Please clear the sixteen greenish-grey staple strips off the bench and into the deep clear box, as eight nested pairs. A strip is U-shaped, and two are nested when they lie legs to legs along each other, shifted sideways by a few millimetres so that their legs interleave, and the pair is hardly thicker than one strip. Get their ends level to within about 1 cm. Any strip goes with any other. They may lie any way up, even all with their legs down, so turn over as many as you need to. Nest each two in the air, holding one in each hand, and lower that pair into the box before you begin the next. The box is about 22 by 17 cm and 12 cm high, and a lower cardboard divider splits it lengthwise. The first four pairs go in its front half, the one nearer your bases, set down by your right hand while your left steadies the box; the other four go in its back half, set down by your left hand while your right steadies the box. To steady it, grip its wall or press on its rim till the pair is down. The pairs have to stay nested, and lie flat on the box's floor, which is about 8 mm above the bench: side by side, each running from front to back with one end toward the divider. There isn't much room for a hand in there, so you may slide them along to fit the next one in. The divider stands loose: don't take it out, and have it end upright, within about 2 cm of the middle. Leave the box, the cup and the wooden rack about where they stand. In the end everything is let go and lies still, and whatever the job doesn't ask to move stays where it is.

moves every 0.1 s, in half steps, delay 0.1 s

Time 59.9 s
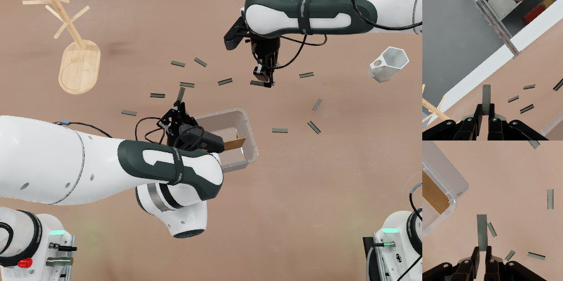C570 R540716370518592464542526587013e612611321 L477709353490521597575566493013e413599276

R511452428474474516490 L575504443519528548490
R511450428474474518490 L575504443521526548490
R511450428474474520490 L579502441523526548490
R511450430474476520490 L583504441525524548490
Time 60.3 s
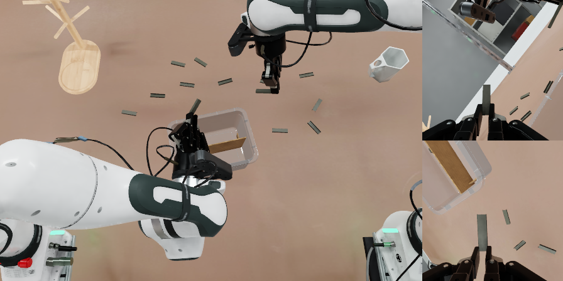C570 R543709361521588457531536588013e614608318 L486707343504510599558581490013e417601273

R513450430476476520490 L583504441527522548490
R511450430476476520490 L583506443527520548490e564546489
R511450428476476520490 L583508443529518548490e564548489
R511448428474476522490 L583510443531516548490
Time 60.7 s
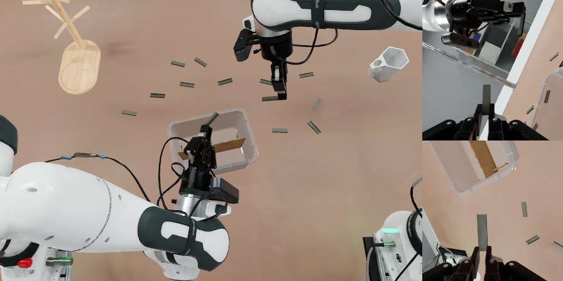C570 R546702353523584451520546587013e616605315 L497704333517498598539592495013e422604269

R511448428474478522490 L581510443531514546490
R511448430474478524490 L581510443533512546490
R511450432474478524490 L581510441535510546490
R509450432476478524490 L579508439537510545490
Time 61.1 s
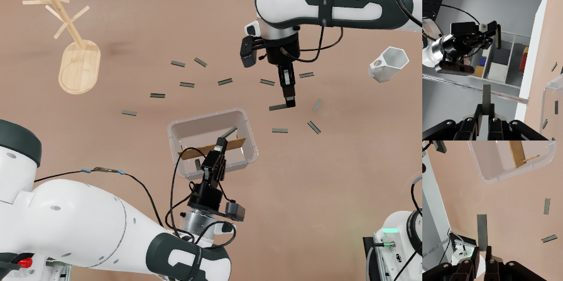C570 R549695344525579444509556583013e618603311 L507702323529487595521598508013e427609266

R509450432476478524490 L579508441539508545490
R509450430474480524490 L579506443541506543490
R509452428474480524490 L577504445543506543490
R509456428474482526490 L577500447543504541490
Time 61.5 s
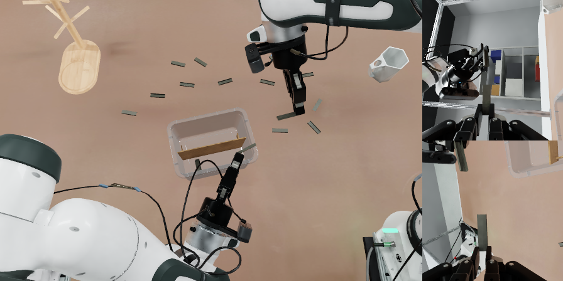C570 R552688335527574438498564577013e619600307 L517699313540476588504597525013e431613263

R507460426474482526490 L575498449545502541490
R503470424476482526490 L575492455545500539490
R499480426478484526490 L568490465544500535490
R497488438480486524490 L558492477536498528490
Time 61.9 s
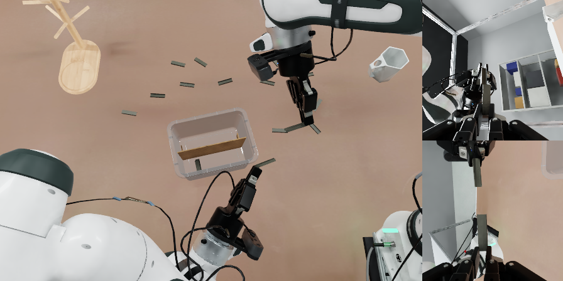C570 R555683326529568433488572568013e620598303 L527695303550466579490589545013e434616259

R493498448484492520490 L546492499528496522490
R491502458488496518490 L536494514522494516490
R488504466490498518490 L530494524518494514490
R486504472492498518490 L526496526514492512490
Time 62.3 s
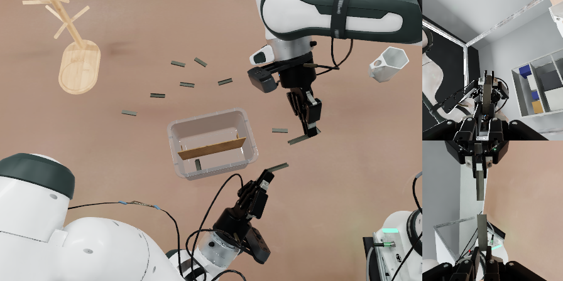C570 R556683319531565431484575564013e620597301 L532691301555460574484582556013e435617258

R482504476494500518490 L524498524512492512490
R480504478496500518490 L524500522510494512490
R480506478496500518490 L524498520510494512490
R480506478496500518490 L522498522508494512490
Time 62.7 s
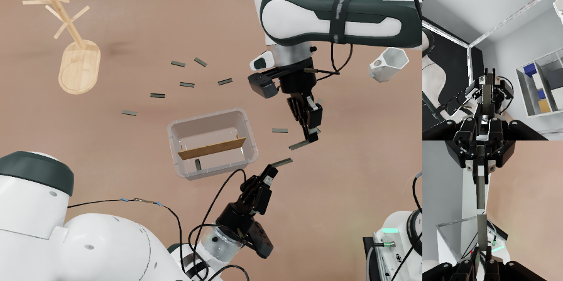C570 R556684316531564430483576562013e620596300 L534689303555458572483579559013e435617259

R480504480496500518490 L522500522508494512490
R480502484498502518490 L518502520506494510490
R480500488498502518490 L516506518504494510490
R480500490498502518490 L514508516502494510490
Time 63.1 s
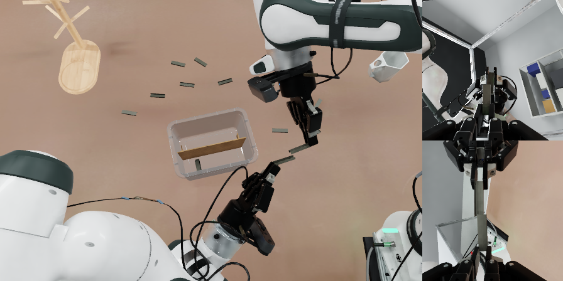C570 R556684315531564430483577562013e620596299 L535687304555456571482577561013e435617259

R480498492498500518490 L514510514502494510490
R480498492496500518490 L514510514502494510490
R486498494498500514490 L514510514502494510490
R492498496498500510490 L514510514502494508490
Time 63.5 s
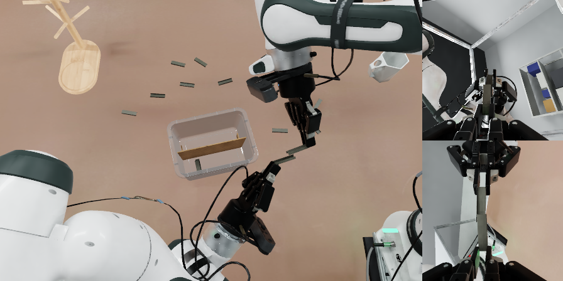C570 R554684314528565429479576561013e621596298 L536687304555456571481576562013e435617259

R496500498 L510508510500496506490
L506506506
L502506502
L500506500
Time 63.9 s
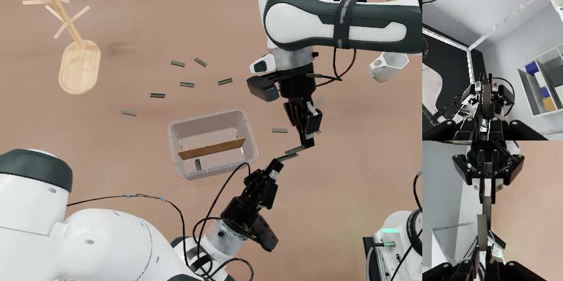C570 R554684313526565429477576561013e621595297 L537688306556458572477575562013e435617259

L498504500
L498504500
L498504500
L498504500
L498504500
L498504500
L498504500
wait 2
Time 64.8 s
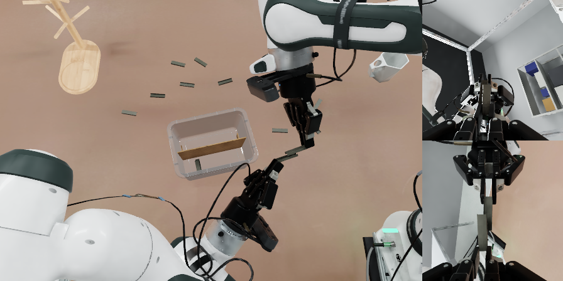C570 R554684313526565429477576561013e621595297 L537688306556458572477575562013e435617259

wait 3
R496506494496504494490
R494510488494508492490
R494512486494508490490
R492514484494508490490
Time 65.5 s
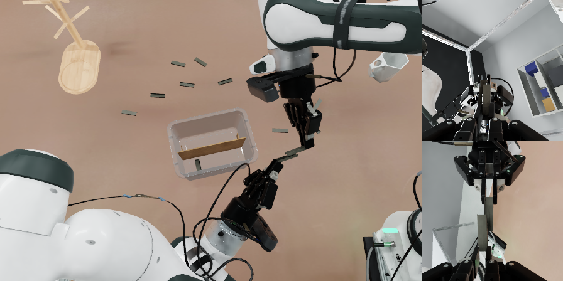C570 R554685313526565428478576561013e621595297 L537689306556458572477575562013e435617259

R490512484494506492490
R486512486496504494490
R482510488
R480510490
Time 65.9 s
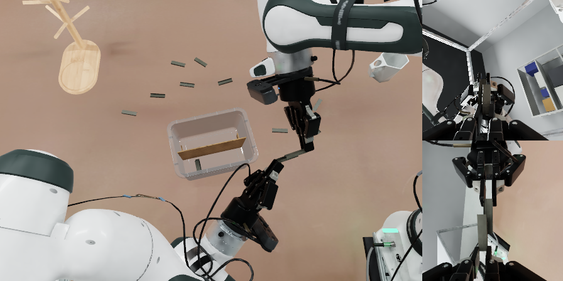C570 R553685311526563427480578560013e621595297 L537688306556458572477575562013e435617259

R480510492
R482510494
R482510496
R484508498
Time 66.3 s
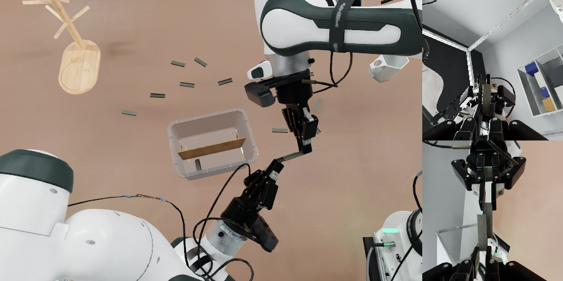C570 R552686310526563427480578560013e621596298 L537688306556458572477575562013e435617259

R486508498
R486506498
R488506498
R488504498
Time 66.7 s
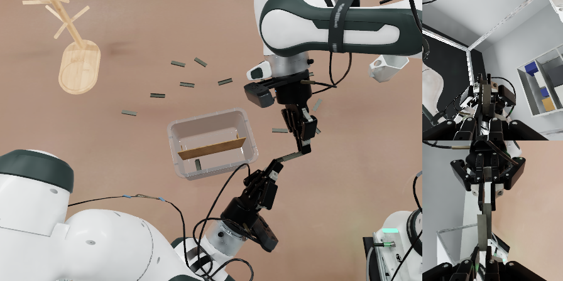C570 R552686310526563427481578560013e620596298 L537688306555458572477576561013e435617259

R488504500
R490502500
R494500502
hold
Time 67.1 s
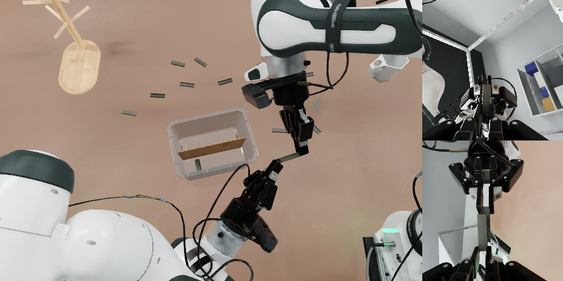C570 R551687310526562426482578560013e620596300 L537689305556458572477576561013e435617259

hold
hold
R504498500
R504498500
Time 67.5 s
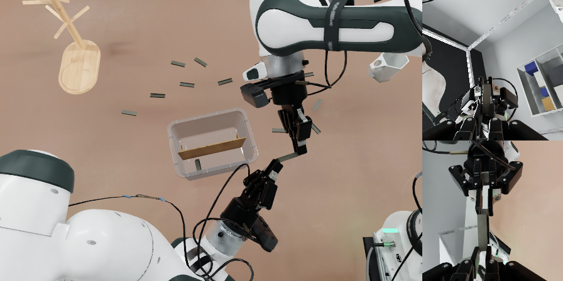C570 R550687310526562426483579559013e620597301 L537689306555458572477576561013e435617259

R504498500
R504498500
R504498500
R504498500
R504498500
R504498500
R504500500
R504500500
R504500500
R504500500
R504500500
hold
R504500500500500500518
R504500500502500500518
R504500500502500500518
R502500500502500500510
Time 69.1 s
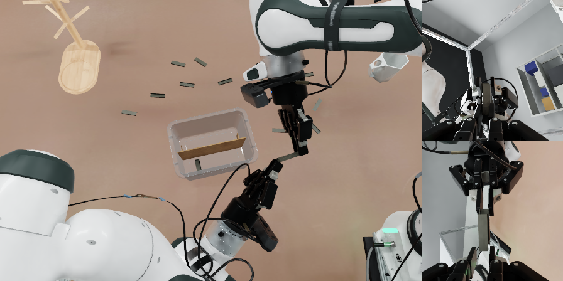C570 R550687310526562426483579559026e620597301 L537688306555458572477576561013e435617259

hold
hold
hold
hold
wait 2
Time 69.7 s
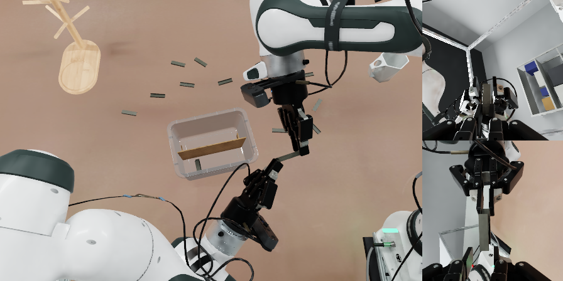C570 R550687310526562426483578560032e620597300 L537688306555458572477576561013e435617259

R502504500
R490506496
R478506492498498500500
R470508490
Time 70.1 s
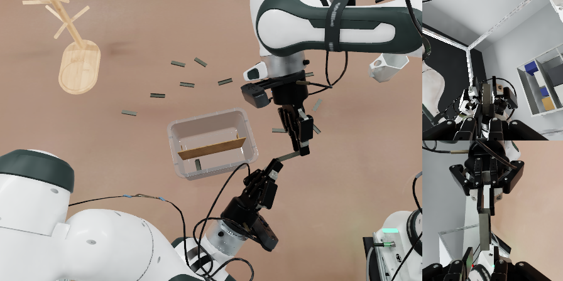C570 R550687310526562426483578560032e620596300 L537688306555458572477576561013e435617259

R470508494
R468508496
R466508500
R464508500496500500500
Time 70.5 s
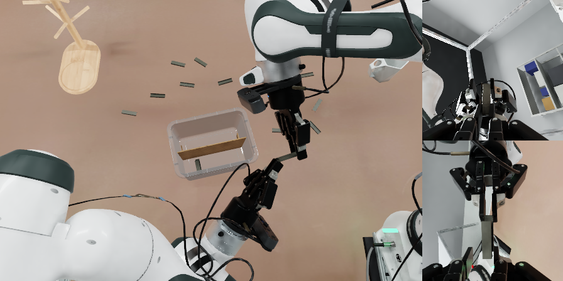C570 R549687308528563427482578560032e619596299 L537688306555458572477576561013e435617259

R462508499
R458508499494500500500
R458506501492500500500
R462506503492500500500
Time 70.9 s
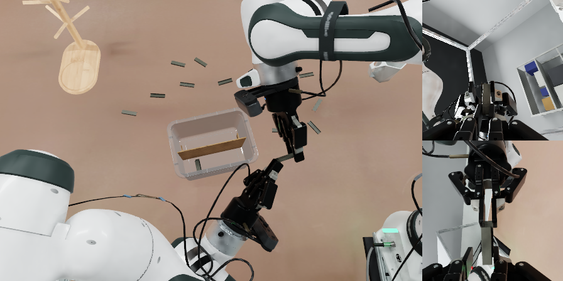C570 R547687307528564428482577561032e618597299 L537688306555458572477576561013e435617259

R468506506492500502500
R472506508492500502500
R476504510494500502500
R476504510494500502500
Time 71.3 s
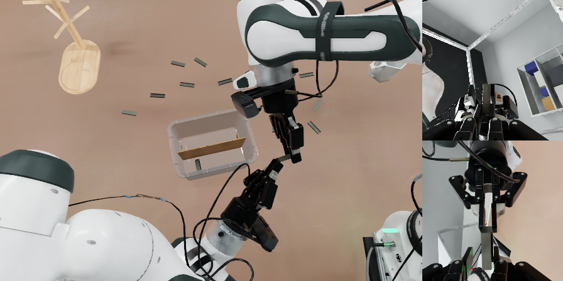C570 R546687306528563428482578561032e618597301 L537688306555458572477576561013e435617259

R478504508494500500500
R484506504494500500468
R492508500494500498468
R498506498496500498470
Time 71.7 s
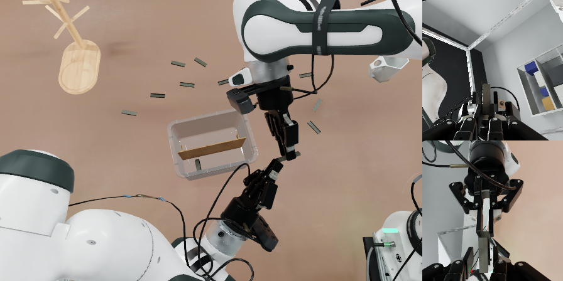C570 R543688308527562427482578560023e617599304 L537688306555458572477576561013e435617259

R502502498498500498484
R504498496500500500486
R504496496502500500486 L502494500
R504496496502500500485 L502494500
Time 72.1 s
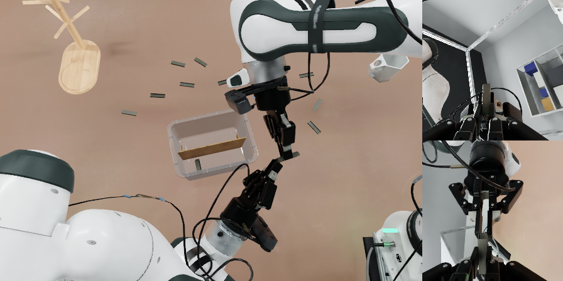C570 R542688308528561426482579558015e616600306 L537689306556459572477576561013e435617259

R504496498 L502494500
R504498498502500500486 L502496500
R504498498502500500485 L502496500
R504498498502500500485 L502496500
R504498498 L502496500
R504498498 L502496500
R504500498 L502496502
R504500498
R504500498
R504502498
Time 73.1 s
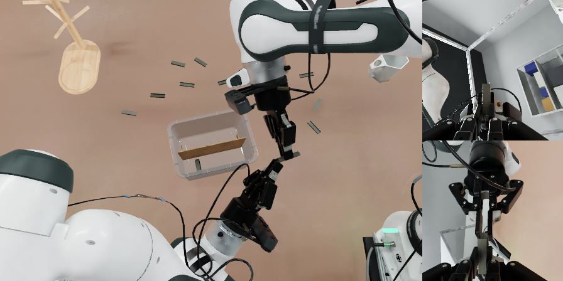C570 R542688307529561426482579558015e616600306 L537689306555458572478576561013e435617259

R504504498
R504504498
R504504498
R502504500
R502504500
R502504500
R502504500 L500502502502500500519
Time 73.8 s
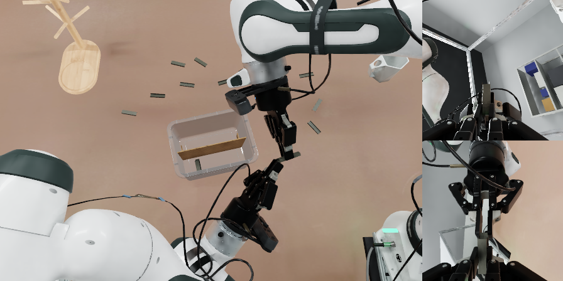C570 R542688307529561427482579559015e617600305 L537688305556458572478576561013e435617259

L500500502502498500519
L498500502502498500519
L498502500500500500511
R496494502 L498506494
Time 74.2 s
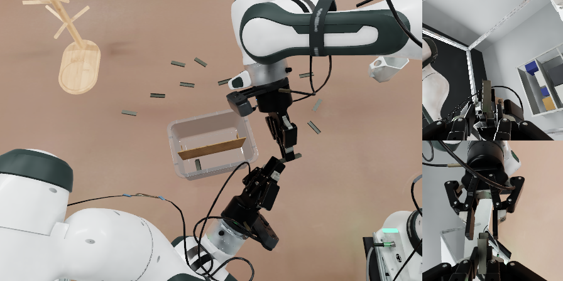C570 R543689307529561426483579559015e617600305 L537688306555458572477575562032e435617259

R494492504 L498506494
R494492504 L498506494
R494492504 L498506494
R494494504 L498506494
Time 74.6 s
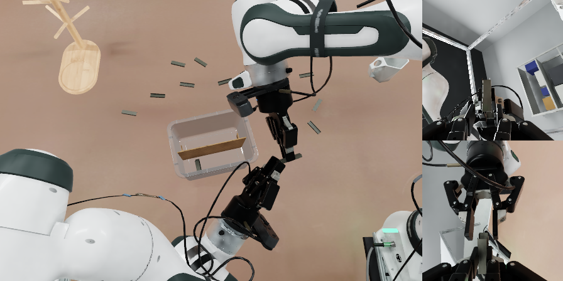C570 R543689307529561427483579559015e617599305 L537688306555458572477575562032e435617259

R494494502 L498506496
R496496502 L498506498
R496508510502504496490 L470508494492502496500
R498518520508510492490 L444512487484504492500
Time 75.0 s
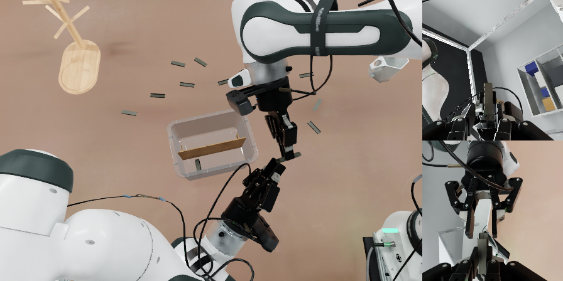C570 R543688307528562427482578560015e617599305 L537688305556458572477576561032e435617259

R486526524516518486490 L434514487472506482500
R478532524524522480490 L428510493462504475500
R470534520528526476490 L432504501454502471500
R468536516532526474490 L436500507450502471500
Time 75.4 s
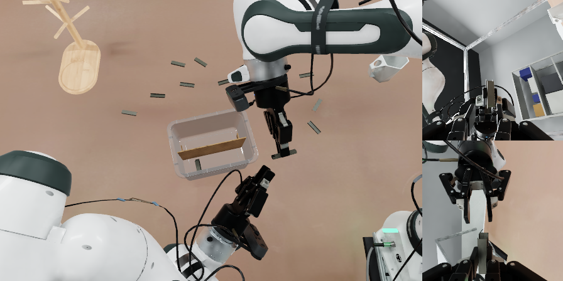C570 R540690310524566429489575565015e617599305 L531692302556462573486583554032e434616259

R466536514532526474490 L440504511448502469500
R466536514532526474490 L442510515446500471500
R468534516532528476490 L442516517446500469468
R468534516532528476490 L444518515446498469468
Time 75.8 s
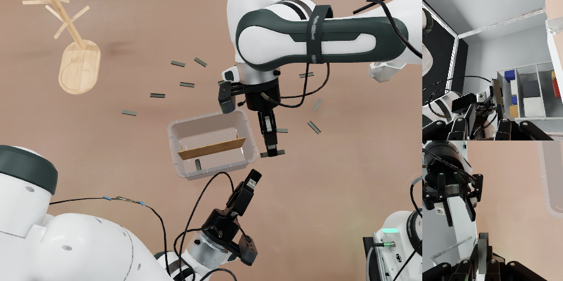C570 R534694312521573435505566575015e615599304 L525694302554471579500594535032e429611259

R468534518532530476490 L444520515448498467469
R468534516532530478490 L446522515448496467484
R468534516532530478490 L446522515448494467500
R468534516532532478490 L446524513448494467500
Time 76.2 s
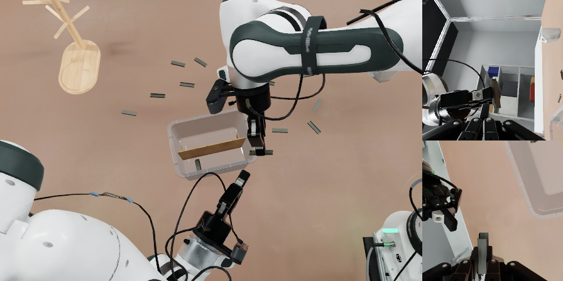C570 R528697314518579442522554581015e614599303 L519697302551481584516598513001e426608260

R470534516532532480490 L446522513448492465500
R470534516532534480490 L446522511448490465500
R470536514530534482490 L446522511450488465500
R472538514530534482490 L446522511451488463500
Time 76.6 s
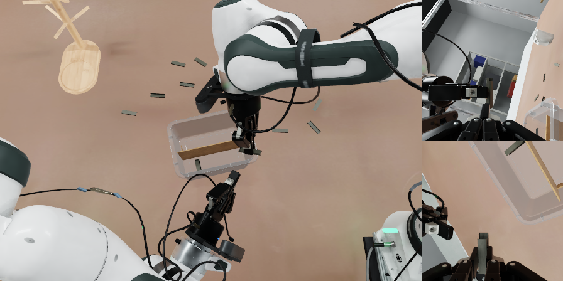C570 R522700316515586451538541583015e612599302 L513701303547492588532595492001e422605261

R472538514530536484490 L446522509453486463500
R472538514530536484490 L444522509453486463500
R470538512528536486490 L446522507453484463500
R470538512528538486490 L446522507453484461500
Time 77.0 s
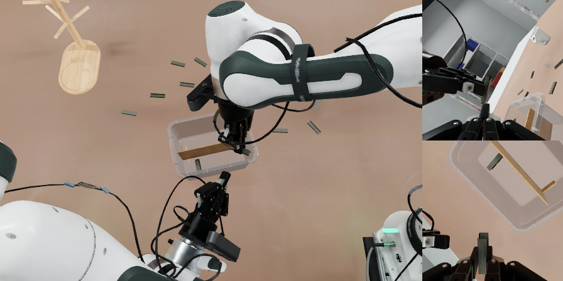C570 R516704318512591459554528579015e611599301 L507706304543502590548584475001e418602262

R470540512528538488490 L446520507453482461500
R470540512528538488490 L446520507455480461500
R470542512526538488490 L446520505455478461500
R468542512526538490490 L446520503455476461500
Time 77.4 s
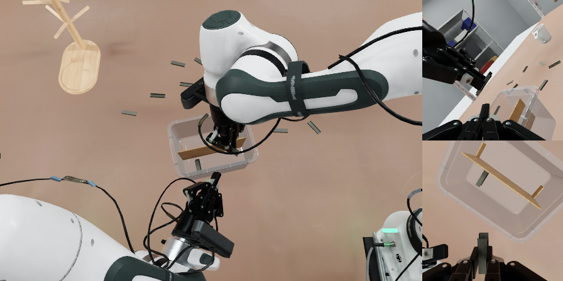C570 R510707319509595469568517571015e609600299 L502710305538513591564568464001e414600263

R466544512526540492490 L448522503457476461500
R464546510524540492490 L448522503457474461500
R466550508524540494490 L448522505459474461500
R464554508522540494490 L448522505459472461500
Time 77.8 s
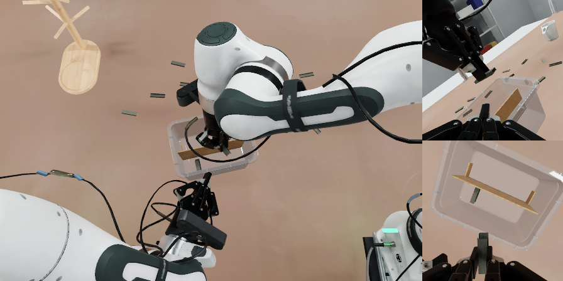C570 R505710321505598479581508559015e608600298 L496714306533524592578548460001e411598264

R464560508522540496490 L450522505459470461500
R466564508520540498490 L452522505459468461500
R468568506520540498490 L456524507461468459500
R472568504518540500490 L460522509463468461500
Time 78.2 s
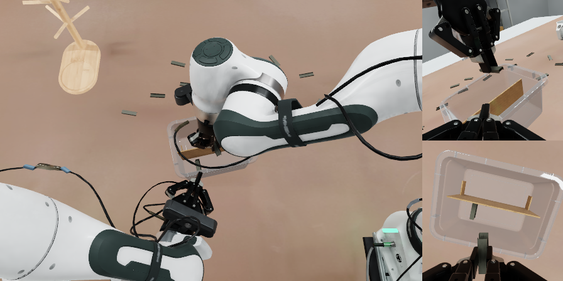C570 R500714323502599490590503543015e606600297 L490719307527534590589527464001e408596265

R480558500514530498490 L468516508470474472500
R486554498510522498490 L474514508476478478500
R490552498508516498490 L480512508482482484500
R492550500506512498490 L482512506484484486500
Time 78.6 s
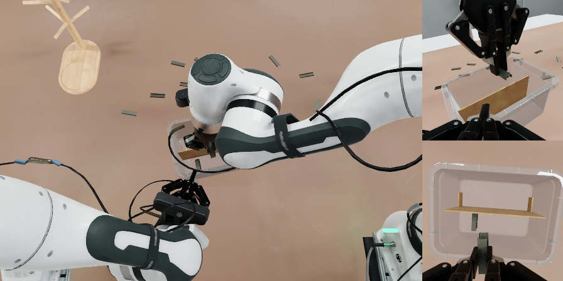C570 R498719324500600496595502530015e604601297 L487722309523541588595511470001e406596267

R492552498506510498490 L482514506484486488500
R494552496504510498490 L482514506484486488500
R492552494504510498490 L484516508484486488500
R492550494504510498490 L484514508486486488500
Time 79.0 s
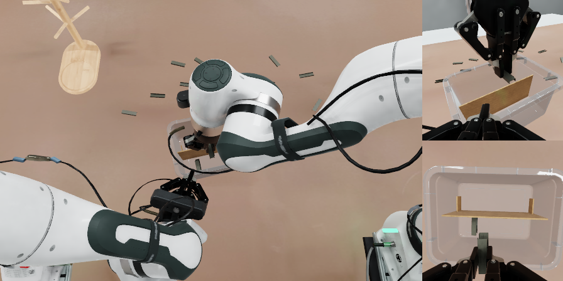C570 R497721324499600498596502527015e603602298 L486724310521543588596506474001e406596267

R494544494504508498490 L488510504488488490500
R494538494504506496490 L492506500490492492500
R496534494504506496490 L494504498490492494500
R496532494502504496490 L494504496490494494500
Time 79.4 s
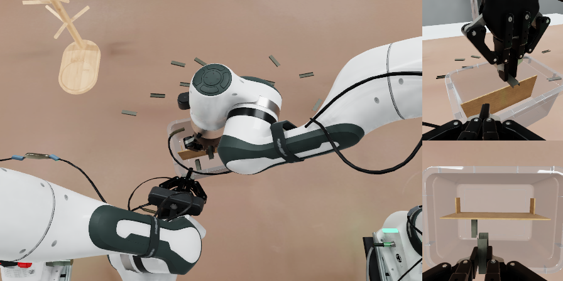C570 R497724324498600499597502525015e602603298 L484725311520544587597503476001e406596268

R496530494 L494504498492494496500
R496530494 L494502498492494496500
R494528494 L494500500492494496500
R494520496 L496498500494494496500
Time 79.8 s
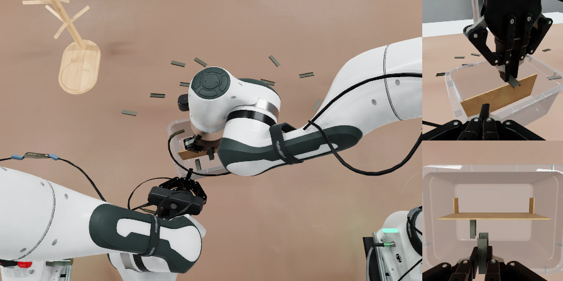C570 R497726324500600499597501524015e601603298 L484726311520546587597502477001e406596268

R494510498 L498494500
R494500502 L500492498
R494494504 L500494498
R496492504
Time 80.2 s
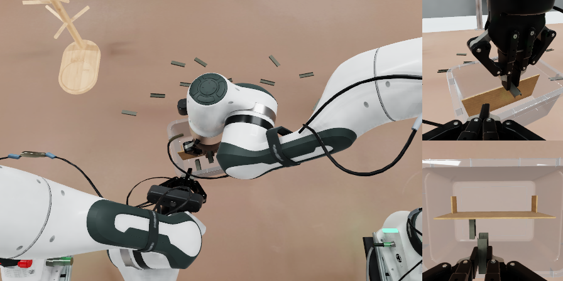C570 R497728323500600499597500523015e600604299 L484726311518547586598500479001e405595268

R500494502
hold
R504500498
R506500498
